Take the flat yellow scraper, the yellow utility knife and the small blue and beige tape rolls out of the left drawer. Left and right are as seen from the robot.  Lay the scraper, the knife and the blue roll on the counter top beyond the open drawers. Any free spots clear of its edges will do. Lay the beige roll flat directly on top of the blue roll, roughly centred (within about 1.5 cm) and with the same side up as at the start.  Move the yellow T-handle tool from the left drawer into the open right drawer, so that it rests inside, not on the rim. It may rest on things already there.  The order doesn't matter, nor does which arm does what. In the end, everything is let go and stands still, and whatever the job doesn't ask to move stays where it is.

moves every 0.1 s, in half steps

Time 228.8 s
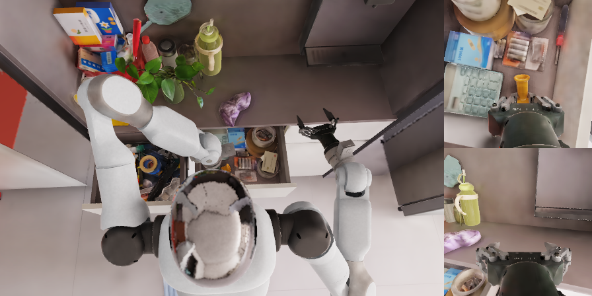C570 R580734369473526593596500528103e599744213 L498788323514599502522499402025e433641327

L498516502e485528513
L498512502
L496506502500500502515
L496504502500500502515
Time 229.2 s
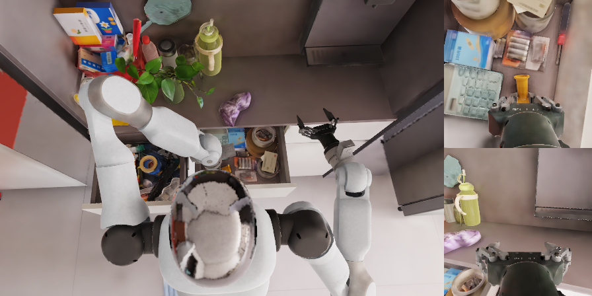C570 R580734369473526593596500528103e599744213 L498790323514599502522499402031e431644329

L496502502500500502513
hold
hold
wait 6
L500470500
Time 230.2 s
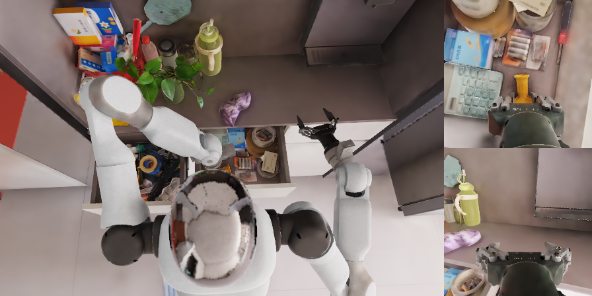C570 R580734369473526593596500528103e599744213 L497789324513599502522499403039e431643328

L500438500
L504406498
L504392496
L490392499502502498540
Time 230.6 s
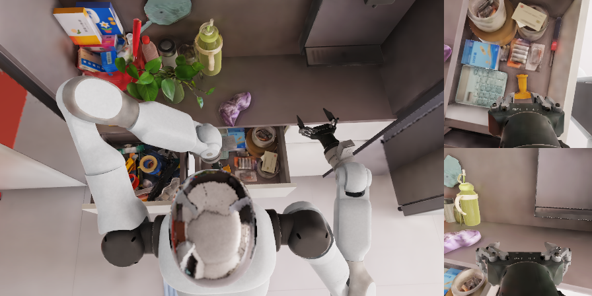C570 R580734369473526593596500528103e599744213 L497770324513599502523500403044e425630318

L472400498502502498540e461416412
L454432497500500498540e467428418
L442460503500500500528
L432486498498500500516
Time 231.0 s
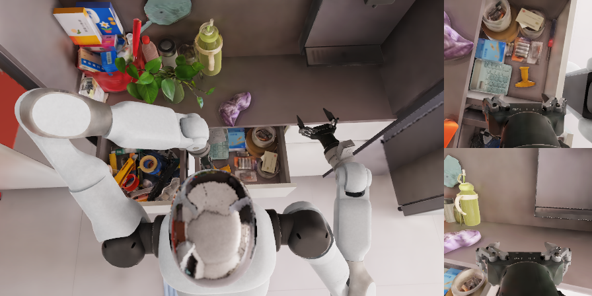C570 R580734369473526593596500528103e599744213 L487758325514599503522500402092e416619304

L432496498500500500507e467476452
L432502494e483470449
L432502498
L432502496
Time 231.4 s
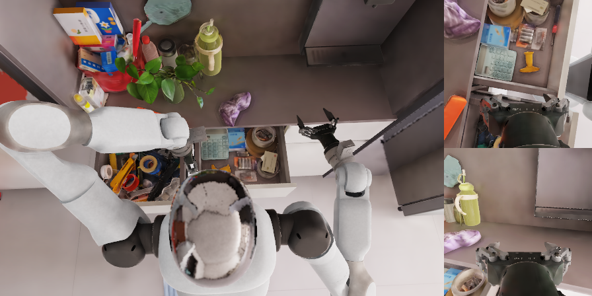C570 R580734369473526593596500528103e599744213 L472757326513599503522500402095e409616295

L434502496e479482455
L436504498e497476456
L430506500
L434510498
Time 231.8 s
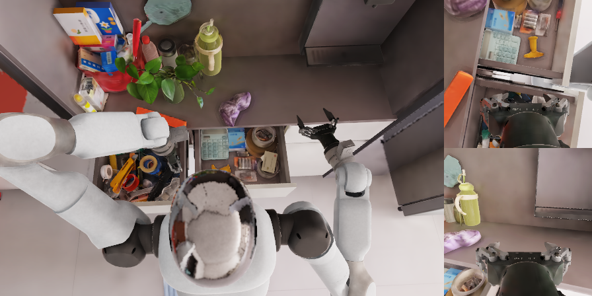C570 R580734369473526593596500528103e599744213 L458758327513599503522500402095e405613288

L436514500e493492476
L444516501496488500500e515486487
L446516503496476504500
L450520509496468506500
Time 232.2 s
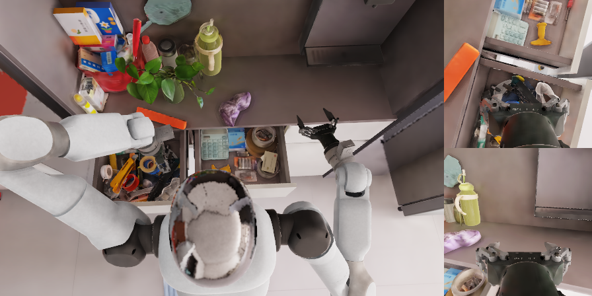C570 R580734369473526593596500528103e599744213 L447762327511599503533499406095e405612286

L448522507496464508500e523496515
L448526509496466506500e531496522
L450528509496468506500
L468520508496480504500
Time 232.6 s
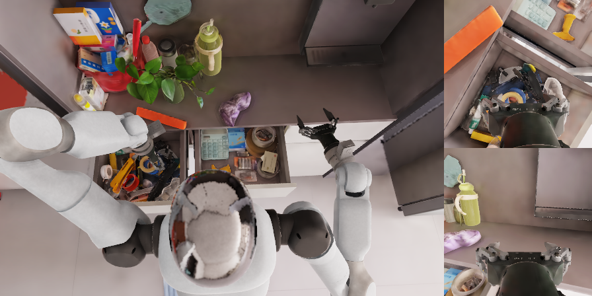C570 R580734369473526593596500528103e599744213 L437767329506600502555498416095e409612289

L476516505496484504500e527498520
L474516506498480504500e533498522
L472516506498482504500
L480514503498486502500
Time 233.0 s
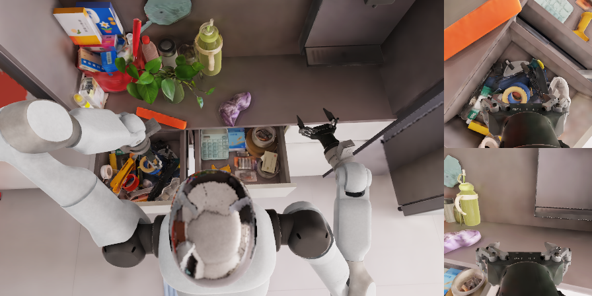C570 R580734369473526593596500528103e599744213 L432770330503600501565499424095e413613293

L488508503500492502500
L490508501498494502500e515500511
L490508501498492502500e515502513
L490508503498492502500
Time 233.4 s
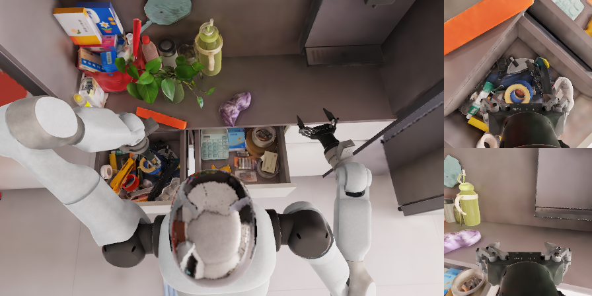C570 R580734369473526593596500528103e599744213 L430771330501600500569499428095e414613295

L488510503498492502500
L486510503500492502500
L490506501500494500500
hold
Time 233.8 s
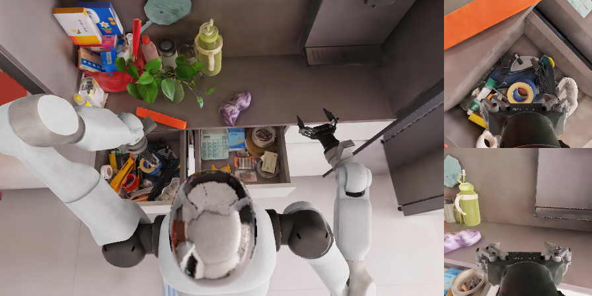C570 R580734369473526593596500528103e599744213 L427772331500600500573500431095e414615297

hold
L504502498
L504502498
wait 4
L500526500
L500552500
L500558498
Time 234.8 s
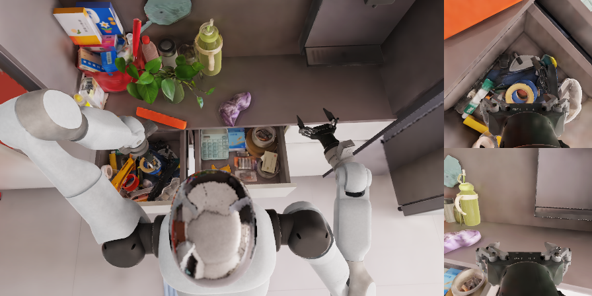C570 R580734369473526593596500528103e599744213 L427779330501600500573499432095e413619302

L500552500
L500536502
L500524502
L500510504500500500460
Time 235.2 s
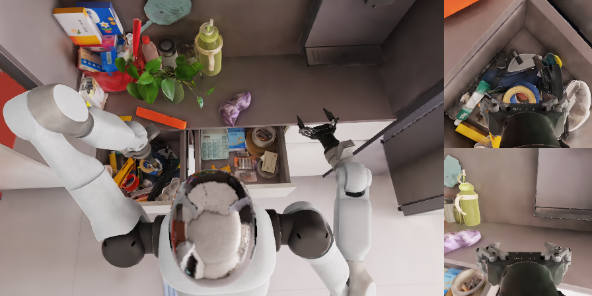C570 R580734369473526593596500528103e599744213 L427786330501600499573499432091e412624308

L500502502500500500460
L500500504500500502460
L500500502500500502460
L498500502502502500460e490502497
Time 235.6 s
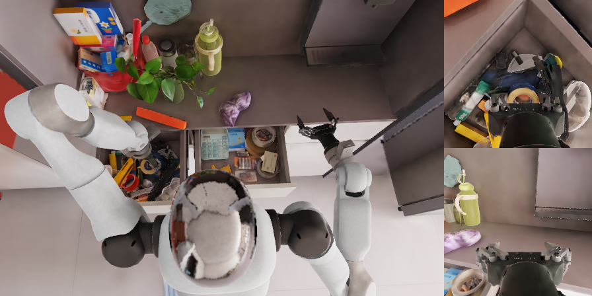C570 R580734369473526593596500528103e599744213 L428786330501600499573499432070e412624308

L498500502502502500460e488502497
L498470502
L498442502
L487418519500510500490
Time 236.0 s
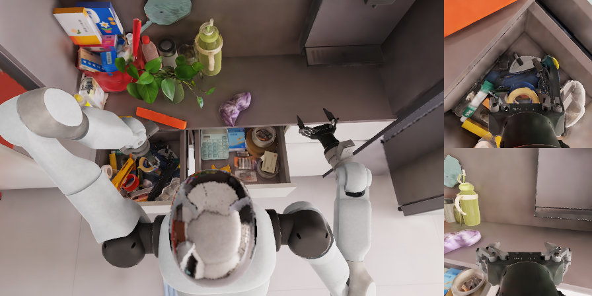C570 R580734369473526593596500528103e599744213 L427778331501600499572499430070e412619302

L476410530500520500490
L467406550502522502490
L467408552502524502490
L469422548504520502490
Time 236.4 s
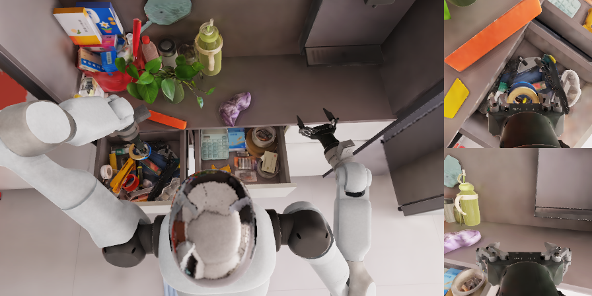C570 R580734369473526593596500528103e599744213 L422760339500600499559499419070e413611290

L472434540502516500490
L485464521500510500490e513488485
L493488514e512494495
hold
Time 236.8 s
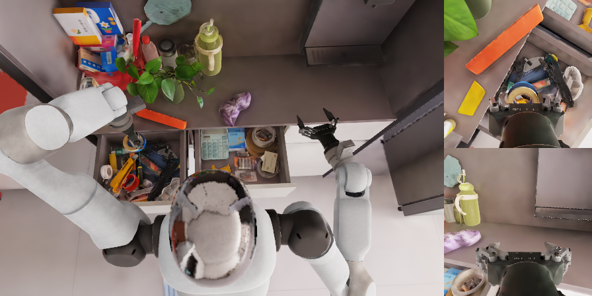C570 R580734369473526593596500528103e599744213 L419754343500600499554499416070e415608287

hold
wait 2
L492498506500510500490
L489498515500520500490
L484496527502526500490
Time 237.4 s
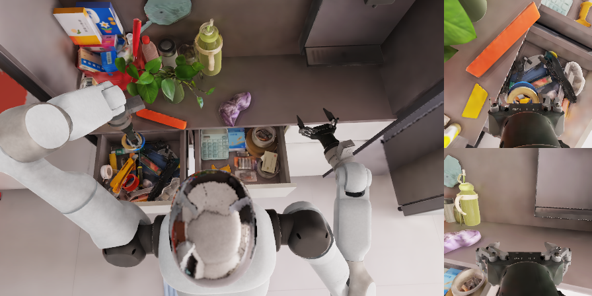C570 R580734369473526593596500528103e599744213 L418754345500600499545499410070e414609287

L480494531502532500490
L476494534500534500490e472516508
L478494535500534500490e471518510
L482494537502536498490
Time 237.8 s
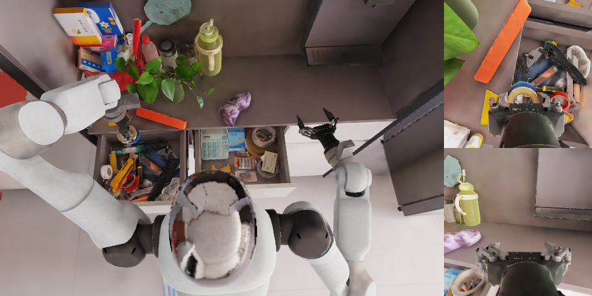C570 R580734369473526593596500528103e599744213 L413753351500600499520499402070e411612289

L482492537502536498490
L480494533500534500490
L480494533500534500490
L482496533502536500490
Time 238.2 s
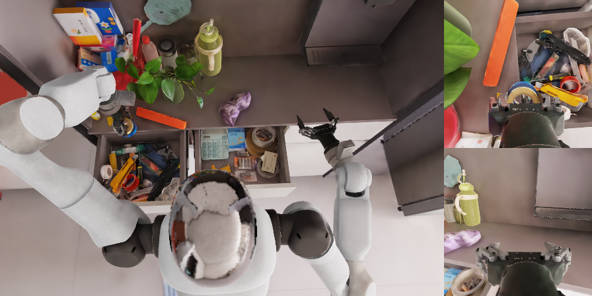C570 R580734369473526593596500528103e599744213 L409752357500600499493499400070e409614292

L482496533502536500490
L484496531500534500490e477518509
L484494533502534500490e474518508
L477494545502532498490
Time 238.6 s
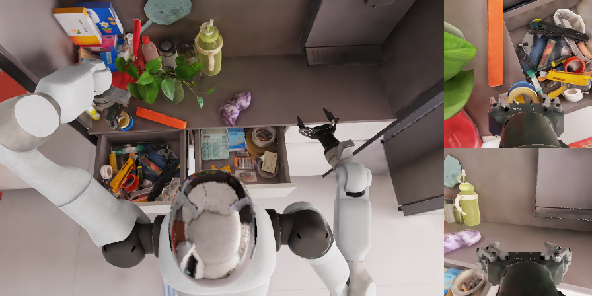C570 R580734369473526593596500528103e599744213 L405751363499600499467499406070e406617295

L469494558502530498490
L464496566502530500490
L466496566502532500490
L470498560502534500490
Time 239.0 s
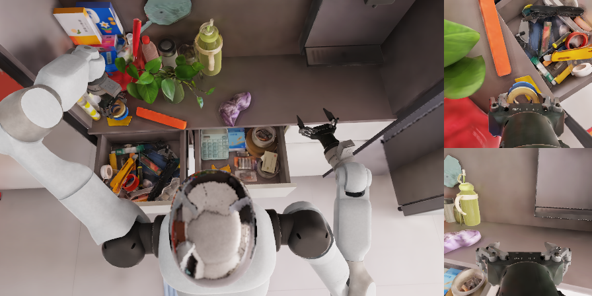C570 R580734369473526593596500528103e599744213 L399751374500600499445499417070e403623300

L473500554502530500490e469538520
L488500535502516500490e466530508
L495510524
L497518522
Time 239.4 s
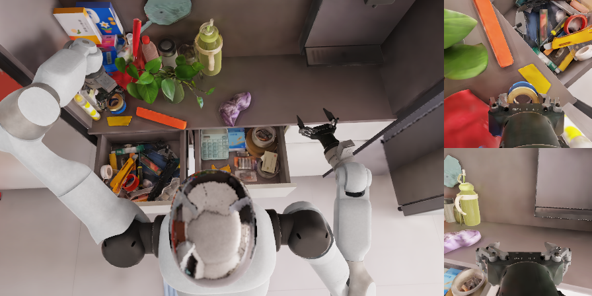C570 R580734369473526593596500528103e599744213 L396753380499600499436499423070e399629304

L495520520502502500490
L497514520e478524507
L499510516e476526503
L499510510
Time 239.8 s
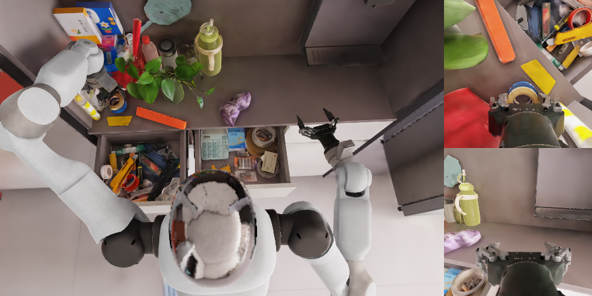C570 R580734369473526593596500528103e599744213 L395756383500600499436499424070e396633306

L500510508
L500512506
L500514506e482520501
L500508506e480518497
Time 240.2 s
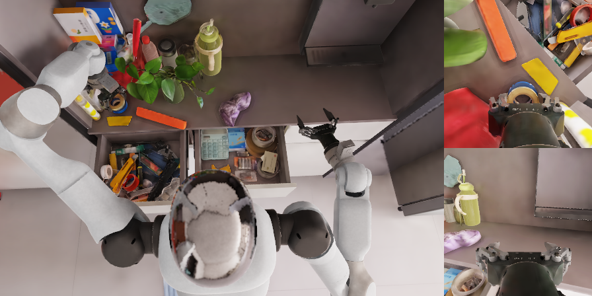C570 R580734369473526593596500528103e599744213 L395759384499600499436499424070e395635306

L502502502500500498514
L500498504500500500513
L500498504500500500511
hold
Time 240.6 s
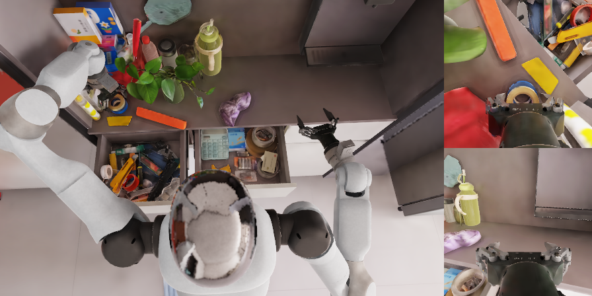C570 R580734369473526593596500528103e599744213 L395759384500600499436499423081e394636306

hold
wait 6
L502470492
L501440484
L502446474500486496500
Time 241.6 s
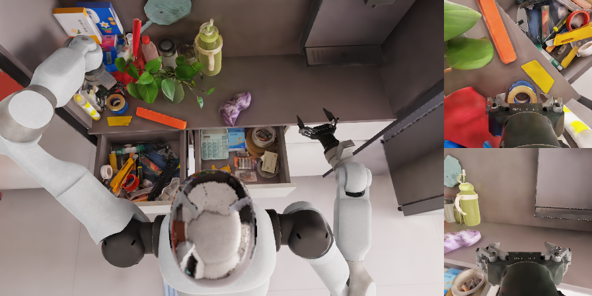C570 R580734369473526593596500528103e599744213 L396751383500600500437500422081e393633302

L504472460498470494500e467490456
L503494444496464492500e461498454
L513500443497464490500
L508502439498464492500
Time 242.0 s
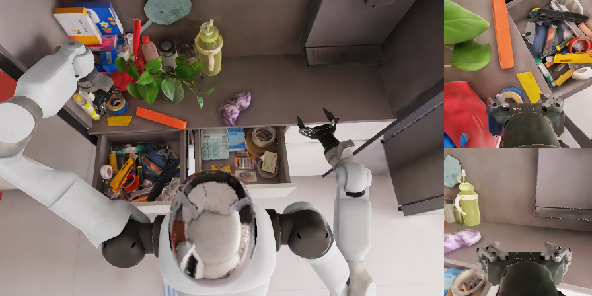C570 R580734369473526593596500528103e599744213 L397748373506600499459501409081e387631294

L506504436496466492500
L508508437496466492500
L508510439496464492500
L508514439495464490500
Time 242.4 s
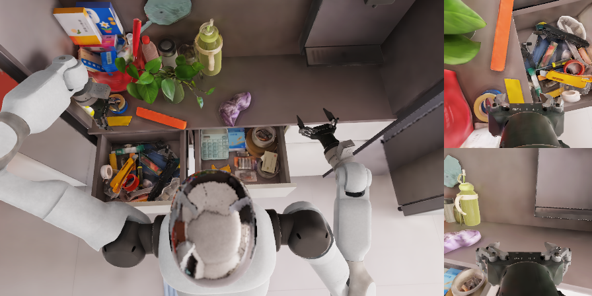C570 R580734369473526593596500528103e599744213 L398749361512599499485500401081e382630283

L507516442497464490500e463514444
L507518449500464492476e460518440
L509518455502464492476
L507518457504466492483
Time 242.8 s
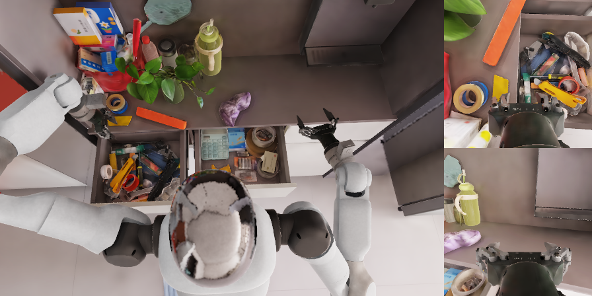C570 R580734369473526593596500528103e599744213 L398752352518598504513501401060e375633272

L507520457506464492495
L507522457506464492500
L509524457504466492500
L508528459504466492500
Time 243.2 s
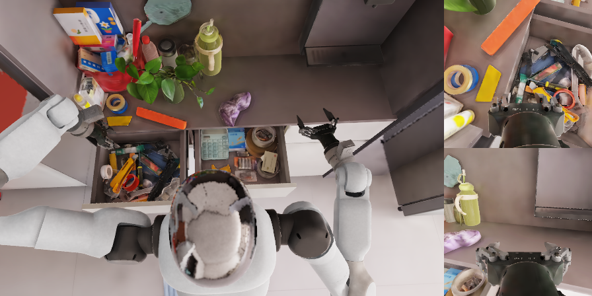C570 R580734369473526593596500528103e599744213 L399756345521597513539504408058e369636259

L508528459504464492500
L507528457504464492500
L508528459504466492500
L508528459504466492500e512482465
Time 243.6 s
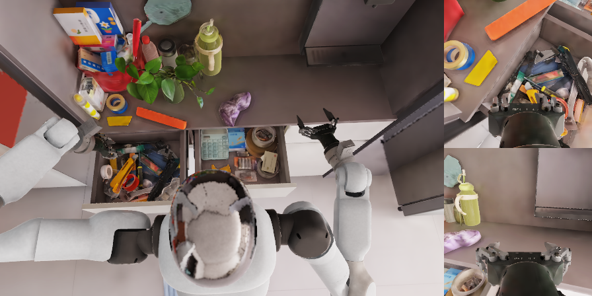C570 R580734369473526593596500528103e599744213 L399762338522595523563504422058e368639248

L508528459504464492500e518474473
L503528456502464494500
L507528457502468492500
L506516474502482496500
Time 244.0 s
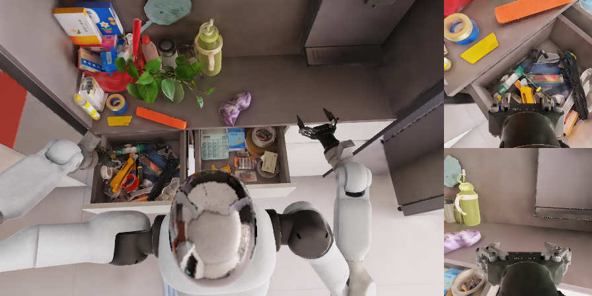C570 R580734369473526593596500528103e599744213 L399767330520593530580502440058e370635242

L505514478502484498500e514482497
L503514480504480496500e514480499
L504518474500482496500
L505512480500486496500
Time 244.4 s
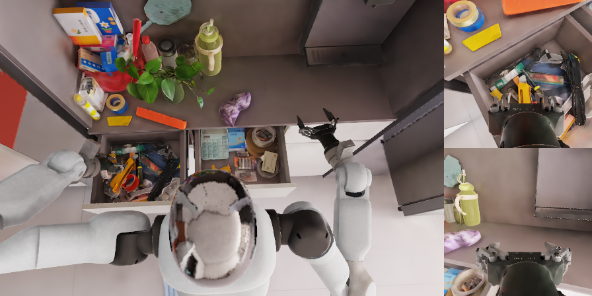C570 R580734369473526593596500528103e599744213 L400769327518592534587501450058e372633241

L503506490500492498500
L501506488500492500500
L503508488502490498500
L505510484502488496500
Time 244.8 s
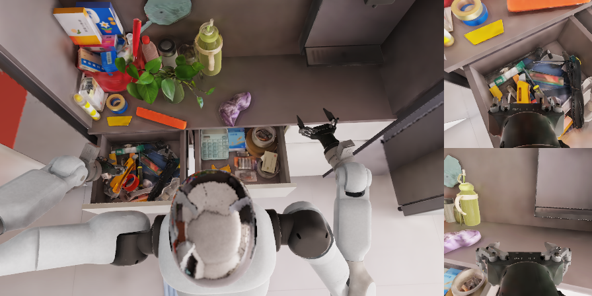C570 R580734369473526593596500528103e599744213 L400770325517592536590500457058e373633240

L503510486500490498500
L504506492
L504502496
hold
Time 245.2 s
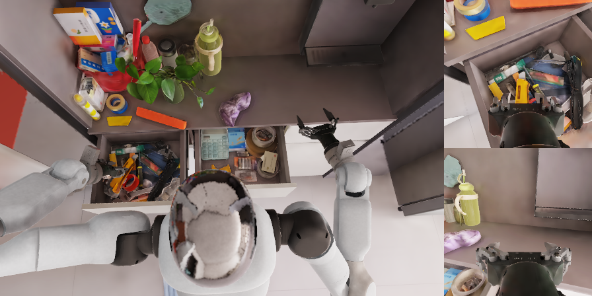C570 R580734369473526593596500528103e599744213 L400771324516592537591500460058e372634240

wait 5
L502526504500498500500
L503552510
L507560510
L501554510
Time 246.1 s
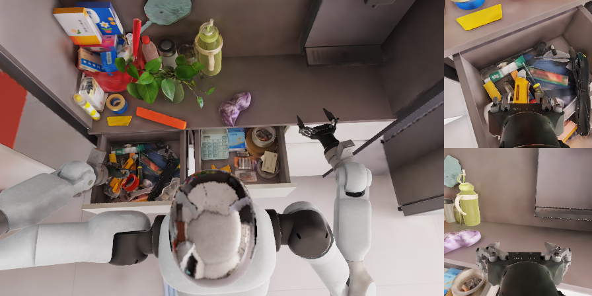C570 R580734369473526593596500528103e599744213 L401781325516592537592500460058e367641244

L500536508
L498522508
L496510506502498500460
L496504502500498500460
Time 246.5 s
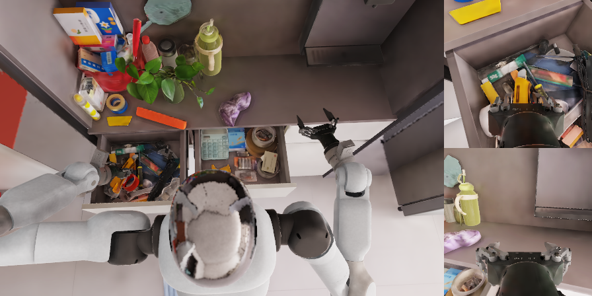C570 R580734369473526593596500528103e599744213 L402785326516591537592499461045e364646246

L498502500500500500460
L498502500500500500460
L498500500500500500460
L498500500500500500460
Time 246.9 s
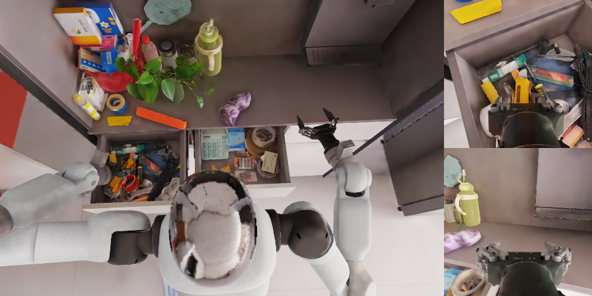C570 R580734369473526593596500528103e599744213 L401785326516591538592500461042e365645245

L500472500
L502442500
L520414507500506502490
L541404512500510500490
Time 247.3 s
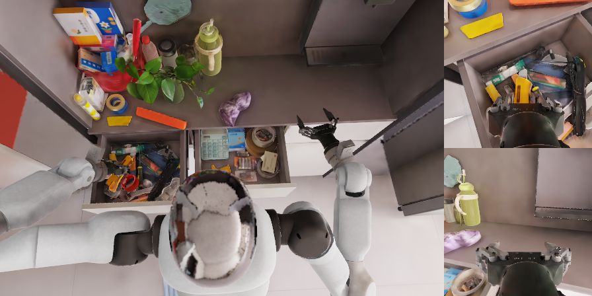C570 R580734369473526593596500528103e599744213 L403773327517592536592499460042e370636242

L555400515502512500490
L555404513502512500490e551438479
L551418511502512500490e554438491
L539434508500510502490
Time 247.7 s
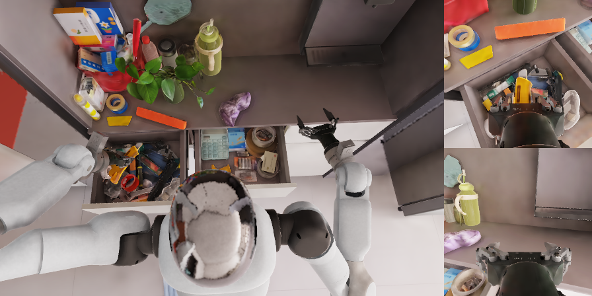C570 R580734369473526593596500528103e599744213 L413754329520591536588499453042e379626237

L522466503
L506488504e512486501
Le508490504
hold
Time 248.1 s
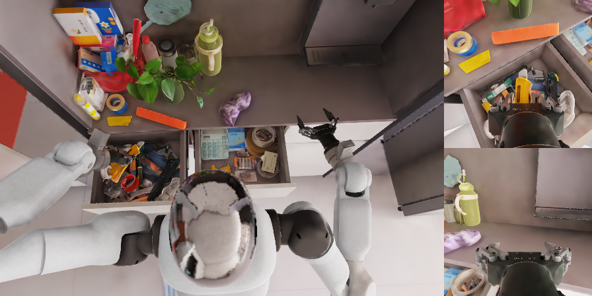C570 R580734369473526593596500528103e599744213 L415752329520592535588500452042e381623237

hold
hold
L526498506502506500490
L553496511504512498490
L569496512504516496490e502490538
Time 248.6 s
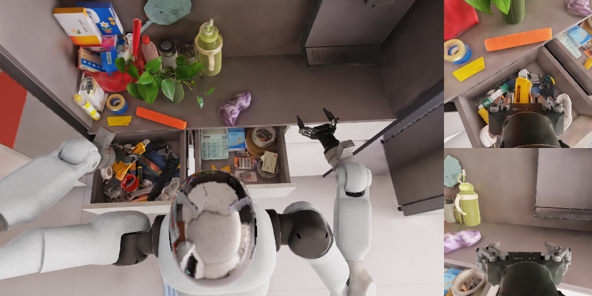C570 R580734369473526593596500528103e599744213 L421751331523591536585500447042e380624240

L571496514504516498490e507484548
L567498514504516500490
L571498512504516498490
L573496514504516498490
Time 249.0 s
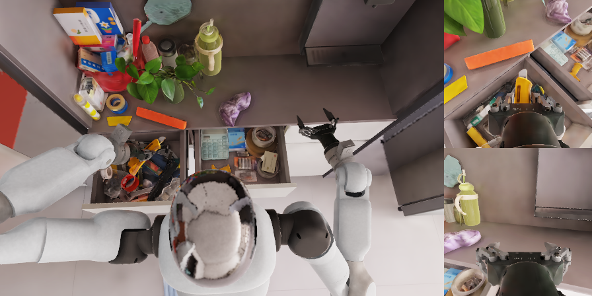C570 R580734369473526593596500528103e599744213 L435750335528589536579500438042e380623249

L573496514504516498490e507492556
L571496514504516498490e516486559
L567498514502516500490
L569496514504516498490
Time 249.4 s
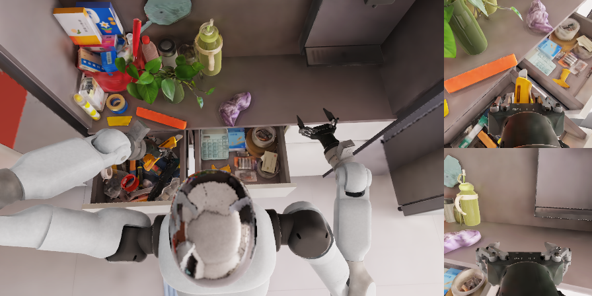C570 R580734369473526593596500528103e599744213 L450749338533588534571501429042e381622261

L567496518506516498490
L567496518504516498490
L567494520504516498490
L567494522506516498490
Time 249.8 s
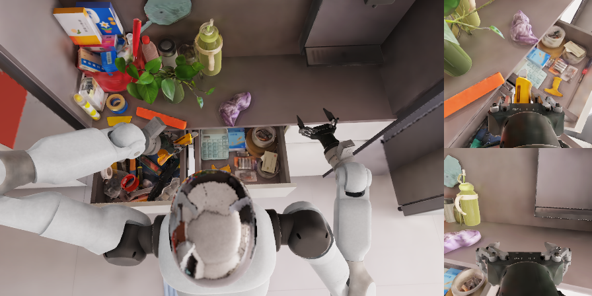C570 R580734369473526593596500528103e599744213 L465748341539586533562501422042e384622273

L567496520504516500490
L567496518504514500490
L567494522506514498490e523504555
L567494520504516498490e523508553
